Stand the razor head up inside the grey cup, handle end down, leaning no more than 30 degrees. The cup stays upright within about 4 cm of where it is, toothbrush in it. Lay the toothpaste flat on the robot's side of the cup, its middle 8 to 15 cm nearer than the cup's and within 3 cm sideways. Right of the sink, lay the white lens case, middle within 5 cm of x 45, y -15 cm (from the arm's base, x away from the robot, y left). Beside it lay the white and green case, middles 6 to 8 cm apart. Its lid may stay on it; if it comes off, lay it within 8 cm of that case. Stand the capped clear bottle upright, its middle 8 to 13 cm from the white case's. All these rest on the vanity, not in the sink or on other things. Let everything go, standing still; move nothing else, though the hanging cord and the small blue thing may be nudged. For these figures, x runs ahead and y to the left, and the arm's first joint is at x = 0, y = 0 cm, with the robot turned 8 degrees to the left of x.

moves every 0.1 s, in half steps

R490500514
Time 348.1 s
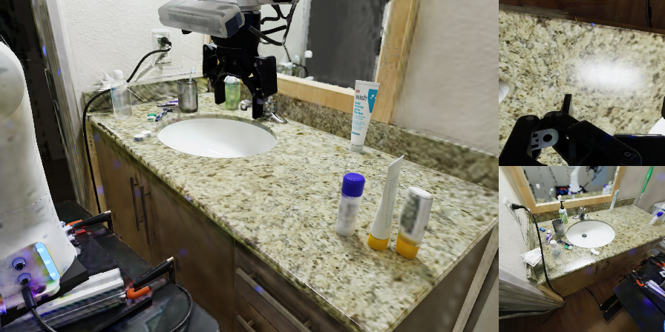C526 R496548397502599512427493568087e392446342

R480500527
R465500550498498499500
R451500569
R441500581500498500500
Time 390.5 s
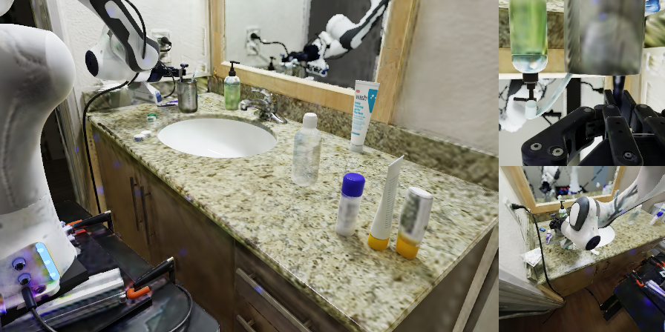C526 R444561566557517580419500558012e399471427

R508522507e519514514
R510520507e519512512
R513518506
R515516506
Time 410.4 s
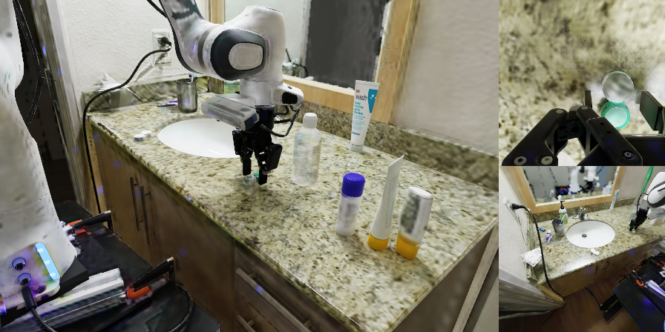C526 R505594423500600499437500577052e435447379

R490442512
R485424525502502499500
R472426548505500497500
R460436566507500498500
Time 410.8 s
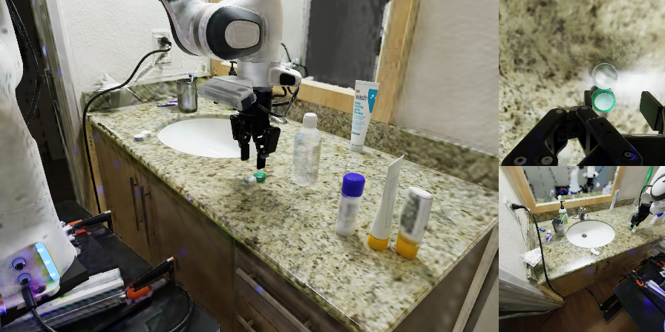C526 R503584427501600500436501577052e428445377

R449458577507500498500
R444476579507502498500
R441492581507502498500
R442502579507504496500
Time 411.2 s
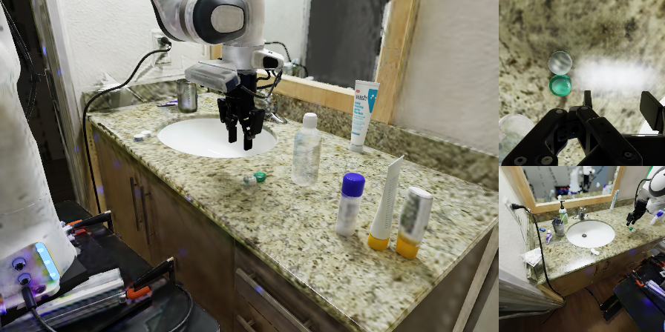C526 R495579438502600502435499576052e423444377

R443504581509504496500
R446506584510504495500
R450506586510504493500
R452506588512504493500
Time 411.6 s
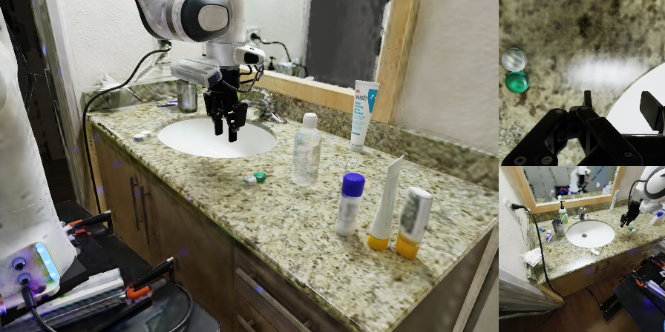C526 R486579450503600505435499576052e421444379

R454508589512504493500
R453510590512504493500
R455512591512504495500
R454514593512502495500
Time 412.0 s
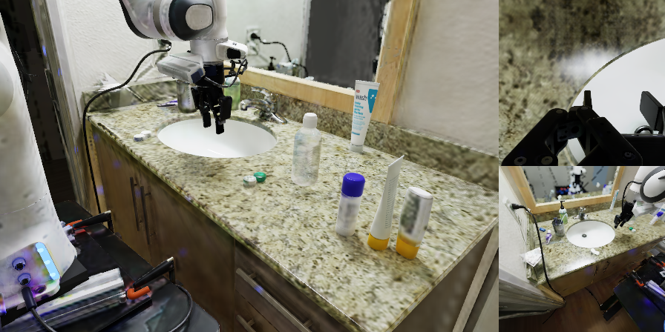C526 R478578461505599508435497576052e419444381

R456516595510502495500
R458516600510502495500
R460516603510502495500
R461516605512502495500
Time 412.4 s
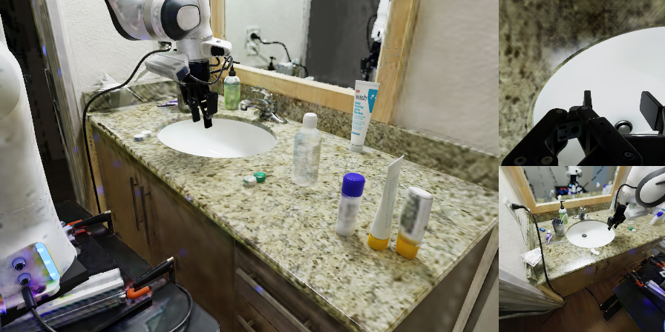C526 R470578473508599511434497575052e420445384

R461516607512502495500
R459516607512500495500
R458516609511500497511
R456516610511500497511
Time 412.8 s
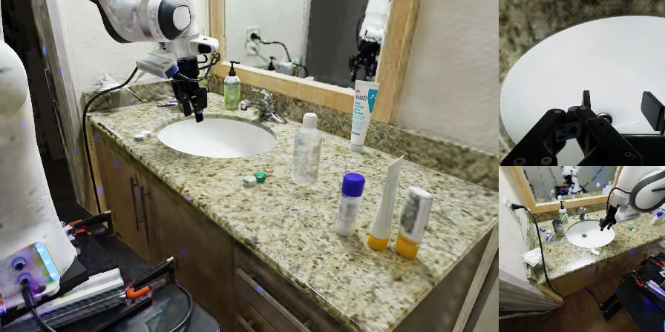C526 R462578484511598514434496575058e421446388

R456516610511502497509
R454516609513502498500
R453518611513500499500
R454518609513500499500
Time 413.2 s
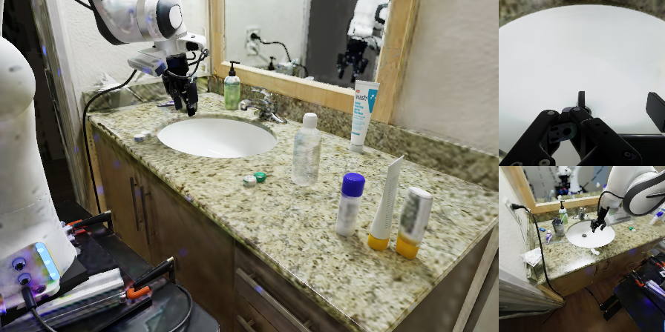C526 R454578497513598518433495574063e423448393

R454518609511500499500
R453520611511500499500
R454520609511502499500
R454522608511502499500
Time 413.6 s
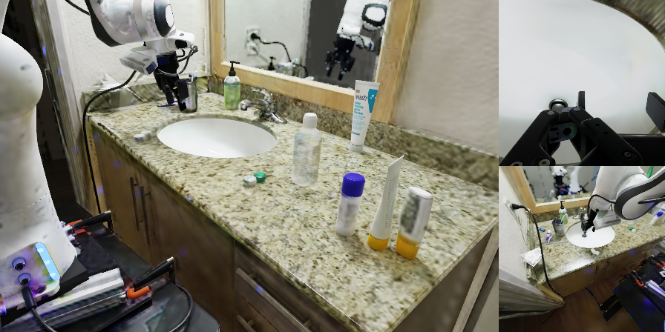C526 R446577510515596522433493574063e424451399

R457522606511502499500
R455522606509500498500
R455522606509500498500
R455524606507500498500
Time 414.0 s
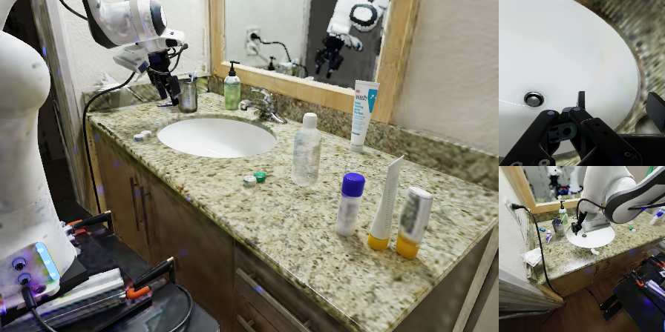C526 R438577522516595527432491572063e424455406

R455526604507502496500
R455526604507502496500e491552574
R455526604507502498500
R457526604505502497500
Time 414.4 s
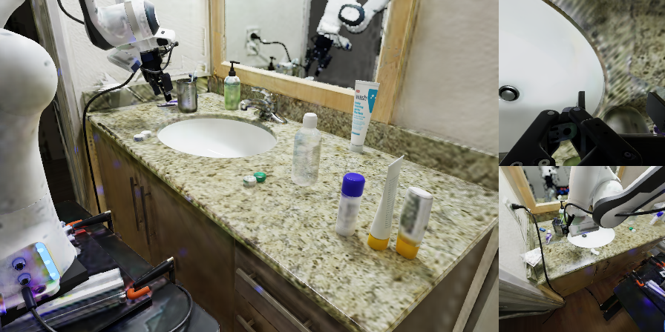C526 R431577535517594530431489572063e422460414

R463528606505502497500
R468530610
R475534614503502497500
R482536613
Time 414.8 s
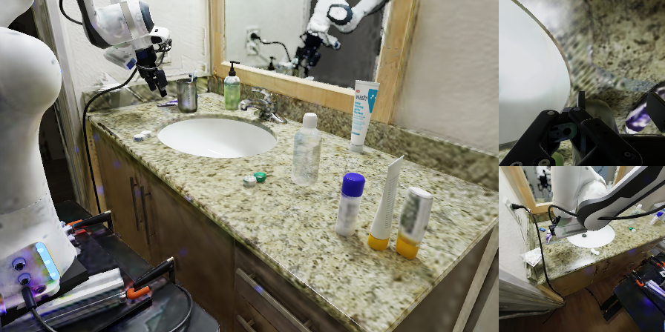C526 R424577548518593532431489571063e420466421

R491536589
R497538582502502499500
R501538575
R504536572
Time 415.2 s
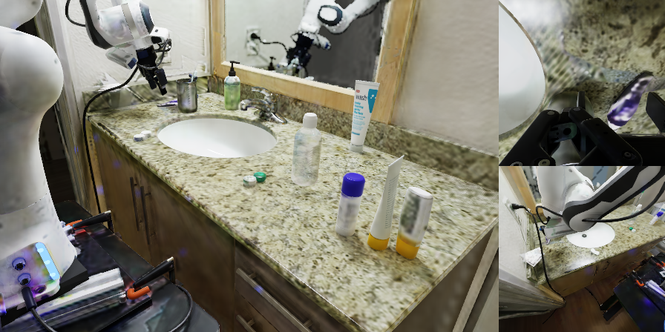C526 R423577558518593533431488571063e420473428

R504534557
R504534551
R506534545
R506532543
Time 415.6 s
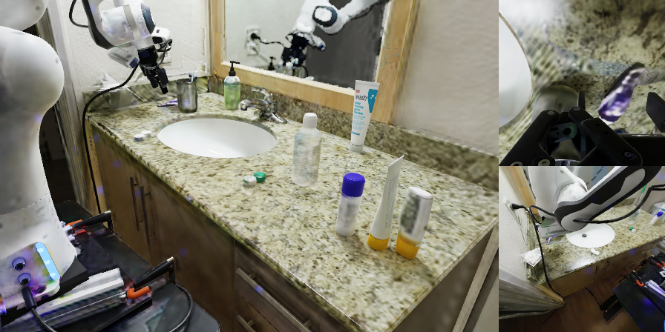C526 R423578563519593533432488572063e419477431

R505532539
R505532535
R505532535
R503532532
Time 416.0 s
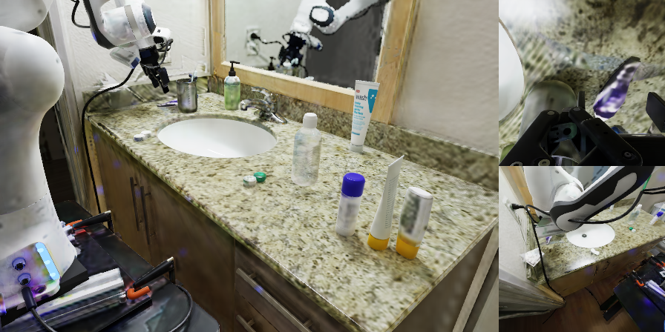C526 R423578566519592533432488572063e419480433

R503532532
R503534526
R502532521
R504532516
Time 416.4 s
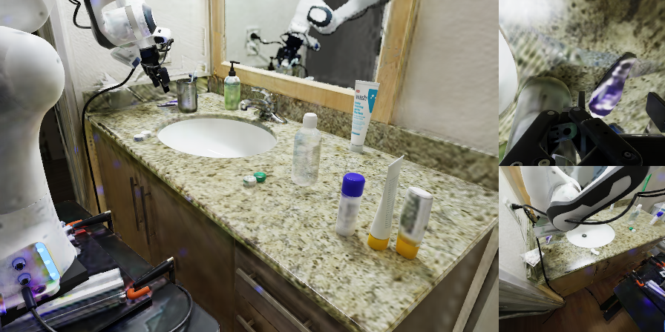C526 R423578569519592533432488572063e419483435

R503532511
R504532509
R504532509
R504528509
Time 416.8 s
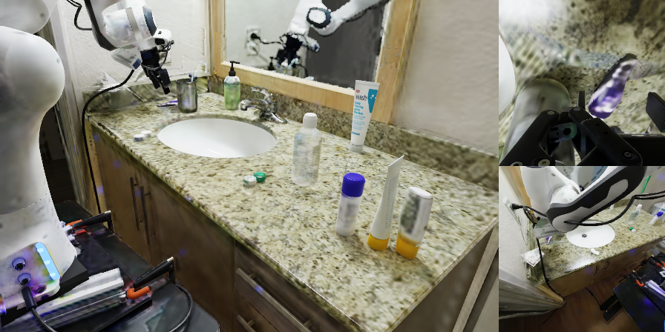C526 R423580569519593533431489572063e419484435

R504520507
R502508507
hold
R500494500
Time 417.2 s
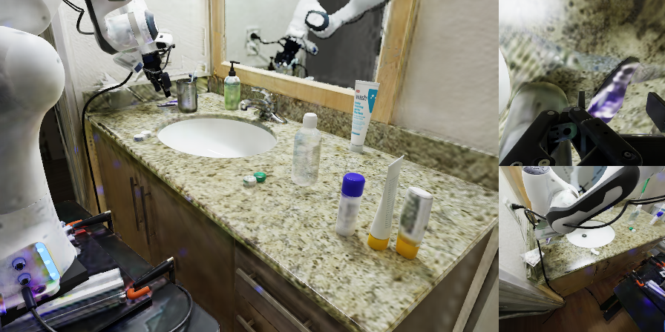C526 R423583570519593533431488572063e419487437

R501494498
R501496496
R502498494
R502498494
R502498494
R502498494
R500498494
R500498494
R500498494
R500498494
R499498496
R499498496
R499500496
R499500496
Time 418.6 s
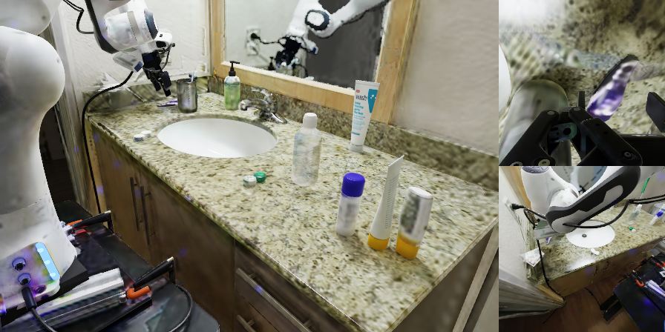C526 R423582570519592533431489571063e419486437

hold
hold
hold
hold
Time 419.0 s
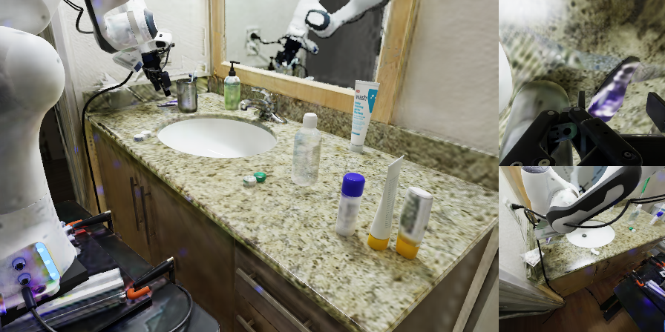C526 R423582570519593533431489571063e419486436

hold
R501506504500502500493
R502510509498502499493
R502514513496502501494
R500514515
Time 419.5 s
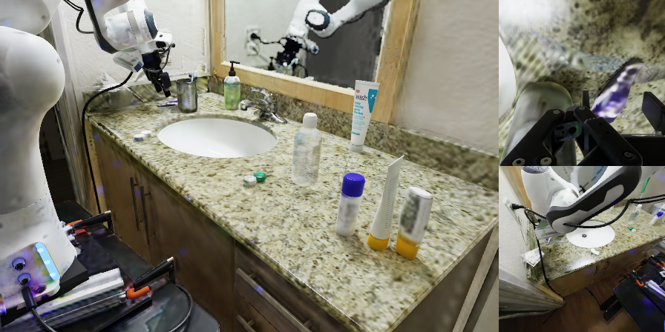C526 R424583569520593531431490572056e419486436

R500518523
R498522529498502501500
R497526532495502503500
R497526532
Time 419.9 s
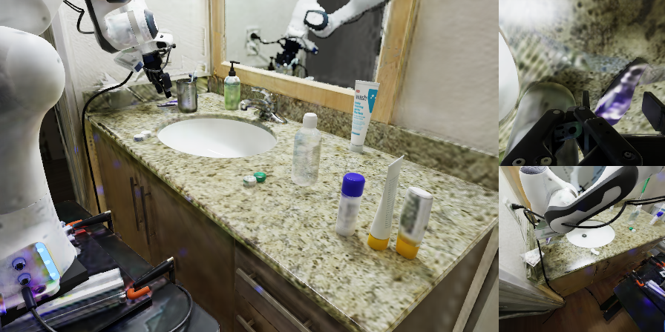C526 R425584569521593529432493573056e419488437

R494526534
R494528534499500504500
R497528532497500503500
R497526530
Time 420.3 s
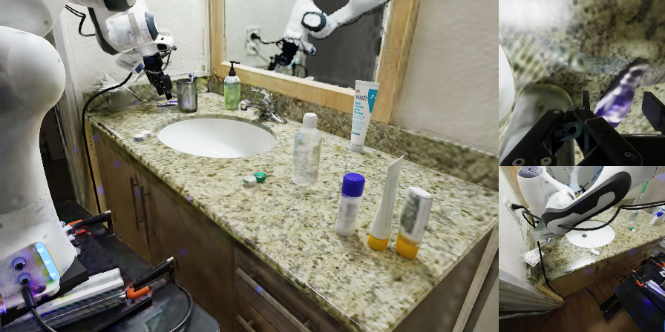C526 R425586571521594527433494574056e418492439

R496526530
R496528528
R499530527
R499526525
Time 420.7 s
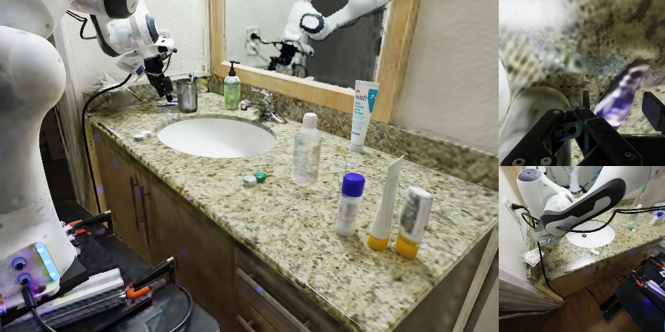C526 R425588572521594527434494575056e418495440

R499528525
R499528525
R497530524
R499530525
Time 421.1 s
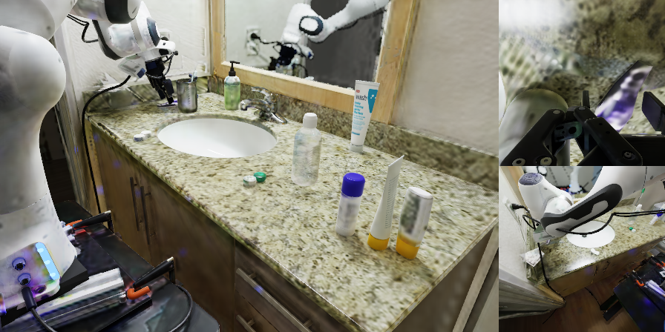C526 R426591573521594527434494575056e418497441

R499532525
R498526522
R498522520
R497516518
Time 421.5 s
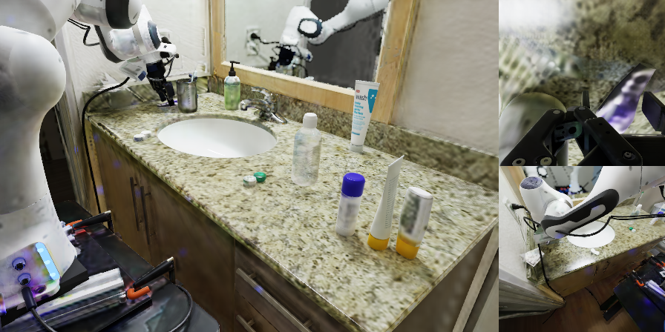C526 R426593574521594527434494575056e418500442

R497512518
R496512515
R496512515
R496510515
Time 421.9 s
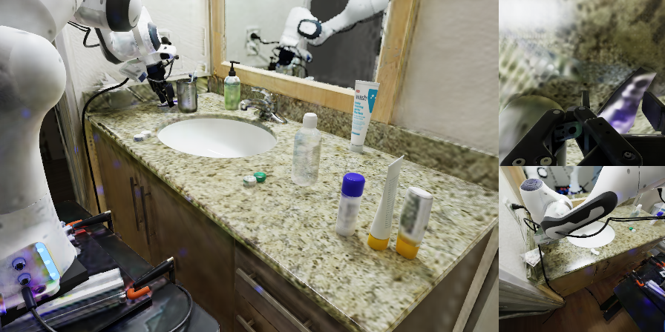C526 R425594574521594526433494574056e418501443

R499502516
R502496513
R504492509
R502490507
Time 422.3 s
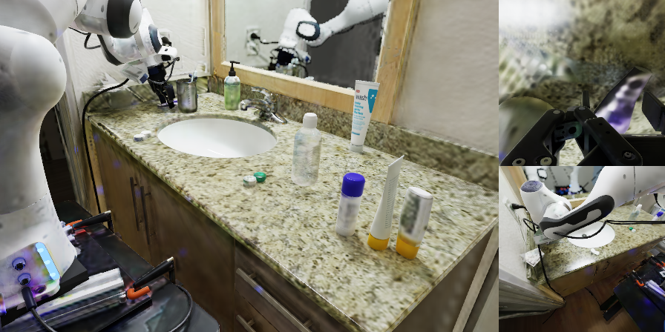C526 R425595576520594527433493574056e417504443

R501490502
R500492500
R501496498
hold
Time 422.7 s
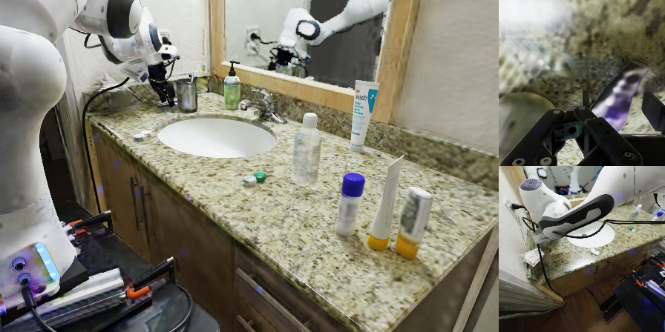C526 R425594576520594527433493574056e417504443

hold
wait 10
R499500496500502500460
R499500496500502500460
R499500496500502500460
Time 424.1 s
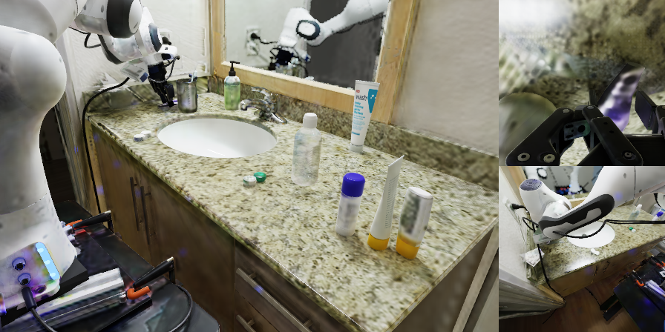C526 R425594576520594527433493574038e417504443

R501500498500502500460
R500500500500500500467
R499508498498500499474
R500520494498500501483
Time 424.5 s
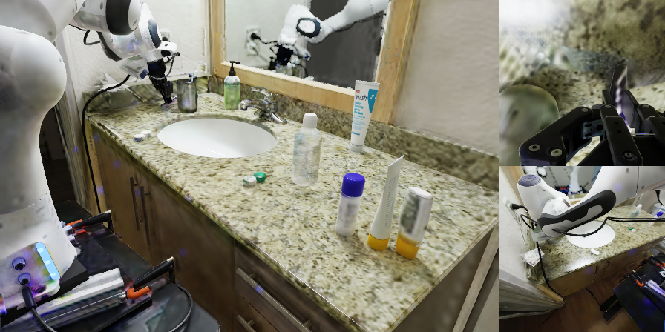C526 R426591577520594528433492574016e417502443

R500522494498500501484
R500522494498500501484
R500522494498500501484
R500522494
R500522494
R500522494
R500522494
R500522494
R500522494
R500522494
R500522494
R500522494
R500522494
R500522494
R500522494
R495520488
R491518481499498502490
R484516470499496502490
R478514462501494504490
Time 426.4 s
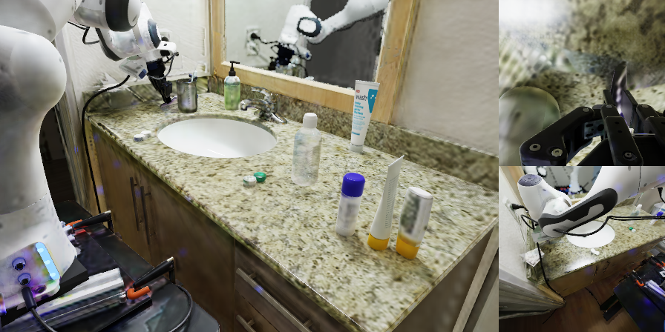C526 R425591575520594528433492574014e418500442

R473510450504488507490
R470506439508484509490
R470504431511478513490
R470500423512472516490
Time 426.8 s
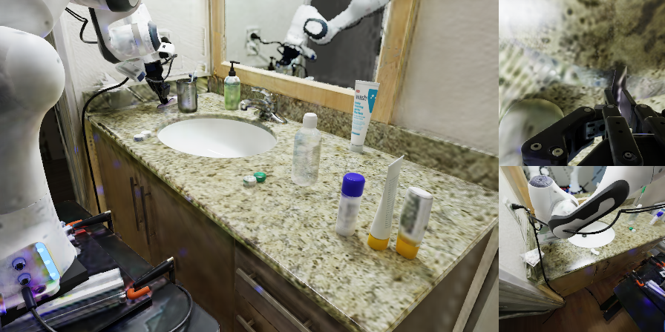C526 R423591570515593533430486570012e421490438

R472496423514466517490
R476492426516462517490
R476490431518462518490
R477486437519462520490
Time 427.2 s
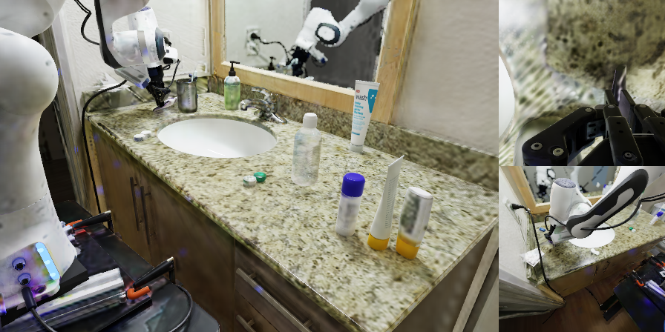C526 R421591561501591541422475558010e429481431

R477484441521462521490
R480480446521462521490
R482478453523464521490
R485476458522466523490
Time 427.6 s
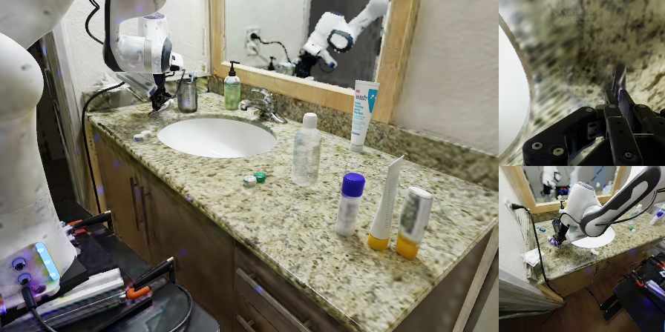C526 R419591551485588546418463543009e442479424

R487476467524468524490
R490476476528468527490
R493474488530472527491
R499474498530476525491
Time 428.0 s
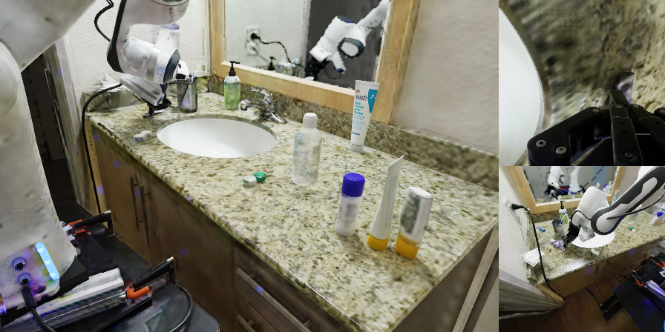C526 R417593540468583546417452529000e455482416

R503470511529482523500
R506462523527486520500
R508458529528488519500
R500500500500500500500
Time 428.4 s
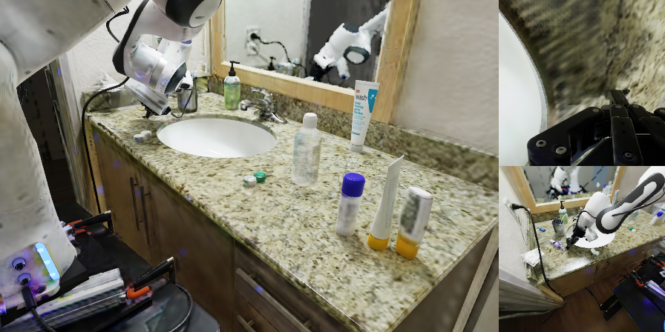C526 R415594536457577547420443520000e465488411

R500500500500500500500
R504492509
R509492511
R515492515
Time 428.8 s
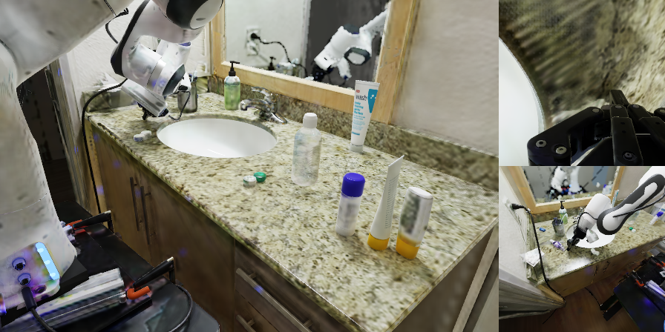C526 R413595535456577546421443520000e466489410

R516492515
R516492515
R518478516498504491500
R518462518495504488500
R520444518492506483500
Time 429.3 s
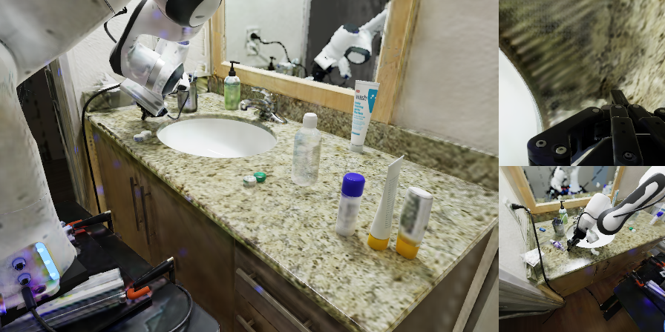C526 R412595533456579544420444522000e464487410

R526426524492508479500
R534412535491510474500
R538404542490512470500
R540408555487514465500
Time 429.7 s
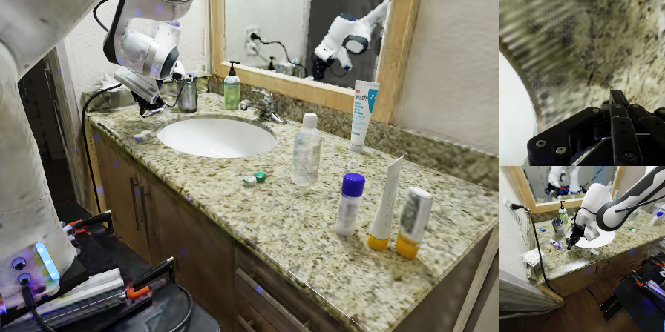C526 R412589533464586537417453528000e457479411

R541414568487514465500
R539424580487514465500
R537434588487512465500
R536448592489512468540
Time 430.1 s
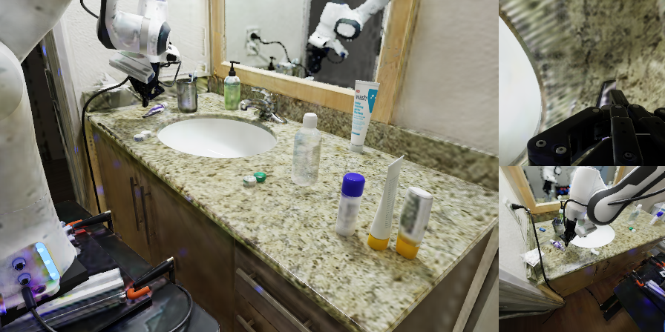C526 R415584537480594528412470537001e445472416

R535458595489510468540
R534466597489508468540
R533472595490508470540
R528478589494506477540
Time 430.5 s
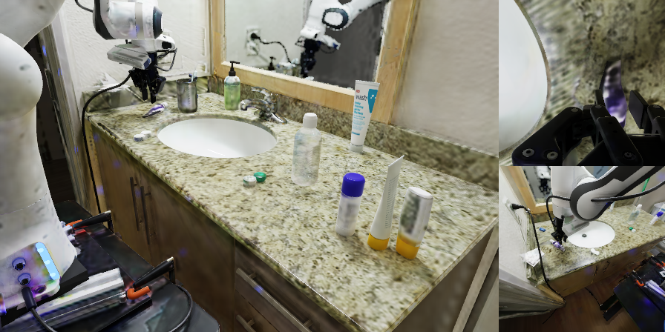C526 R417581543495598519410487542035e436474423

R526484584497506482540
R525490578498504485531
R526492574499504487521
R523490571499504487512
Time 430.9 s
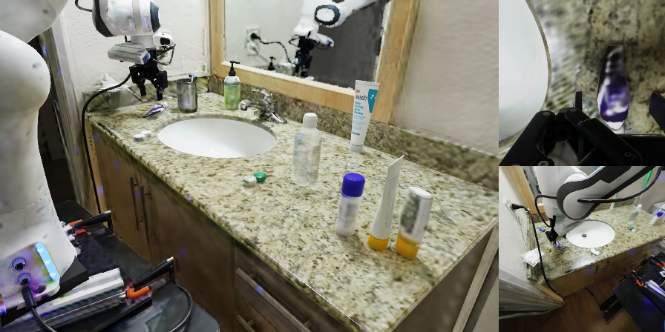C526 R418582548501599513410495544070e432478428

R519488564503502490500
R520488562503502490500
R520488560501502490500
R521488558501504490500
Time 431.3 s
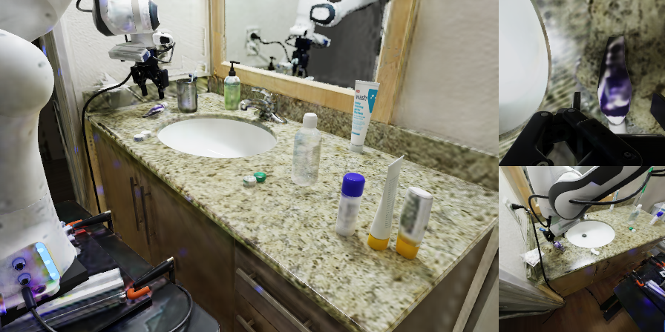C526 R419582550505599510411500545071e430481431

R518488553504502493500
R515488548506502493500
R516488544507502496500
R517488540507502496500
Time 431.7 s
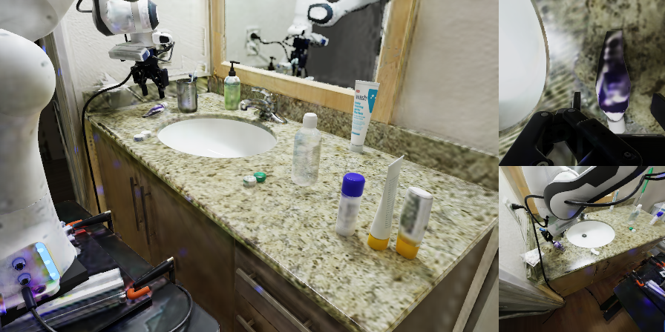C526 R419582552506599510411501545071e428484433

R518488539507502496500
R515486535507502498500
R511484532505502497500
R507482525
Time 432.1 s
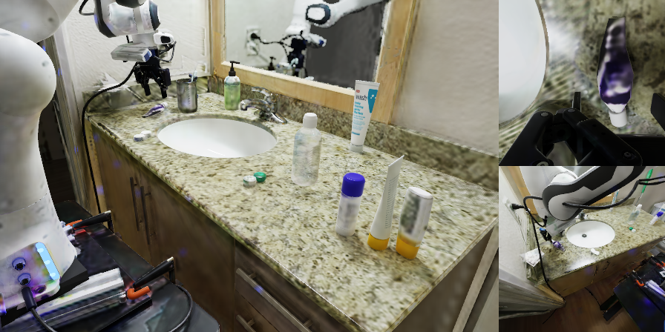C526 R420582555508599511411502546071e428486434

R504484516
R502490507
R500496500
hold
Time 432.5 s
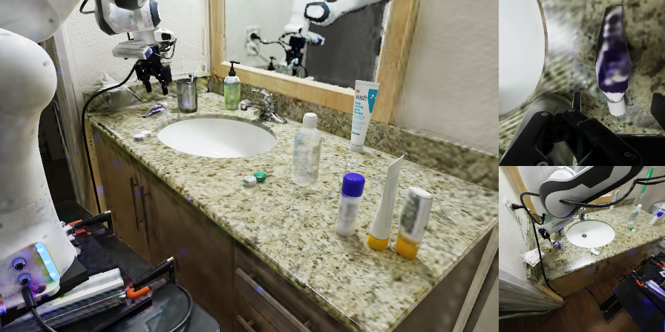C526 R421580557509599512411502546071e428487435

R499502496
R499502496
R499500496
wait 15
R499504498502494501500
R497510497501488502500
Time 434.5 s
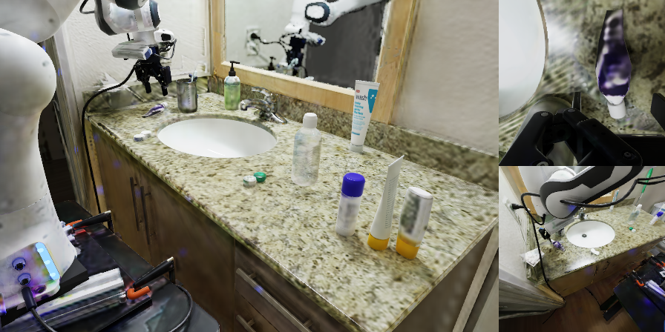C526 R420581556508599512411502546071e428486435

R497522497501484504500
R496530501501478504500
R498542508503482505500
R496548515505486504500
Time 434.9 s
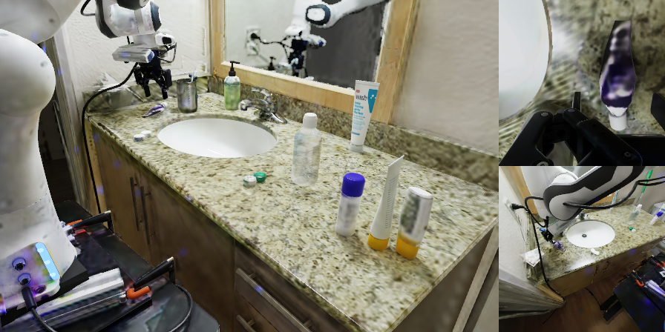C526 R420584554507599510408503540071e429486434

R496550520505490504500
R496542522505492504500
R499538525505494504500
R501534525505494504500
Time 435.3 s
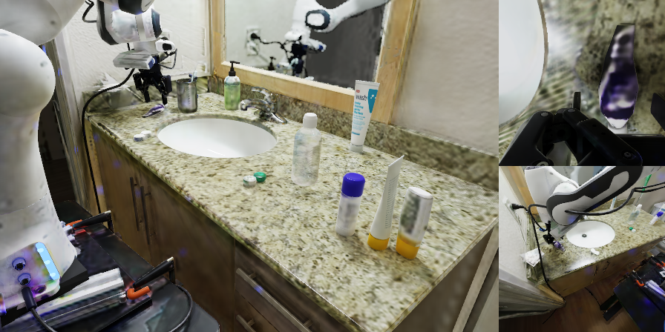C526 R420589554506599510408502538071e430488435

R503532526505494504500
R502534528506494502500
R504528528508496502500
R504528530508496502500
